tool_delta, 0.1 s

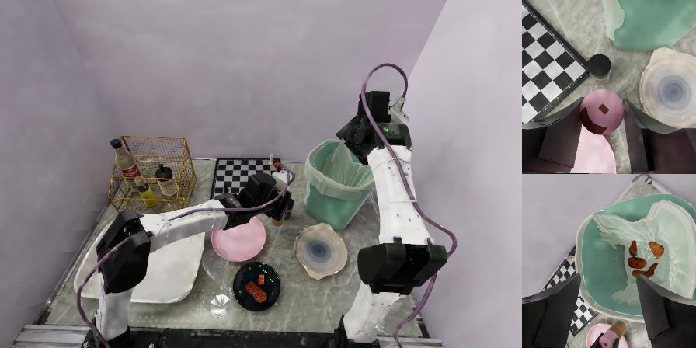R 295 444 562, 36 57 74, 65 42 -63, 70. L 78 636 481, 60 49 63, 72 -1 -69, 45. Camera 803, 2 71 70, 100 -2 0

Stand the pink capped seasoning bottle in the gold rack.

R481512481495497500499 L515468458500501502455
